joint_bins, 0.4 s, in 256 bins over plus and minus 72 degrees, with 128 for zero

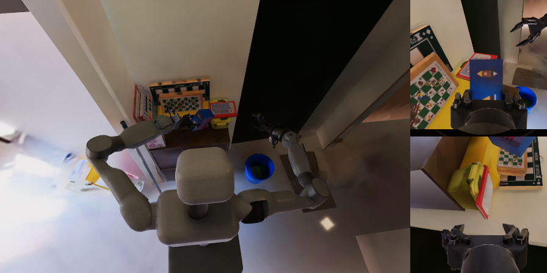R joints -47 22 3 74 -31 37 -1, 623 -394 195, 77 54 -35, 28 20 94, 88. L joints -38 -55 87 -90 -79 15 7, 604 -40 251, 44 -67 -59, -89 -44 -16, 59. Camera -163 -29 1449, 48 -3 -88, -9 -100 -1

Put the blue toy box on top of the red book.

128 128 128 128 128 128 128 254 145 122 115 133 129 113 113 53
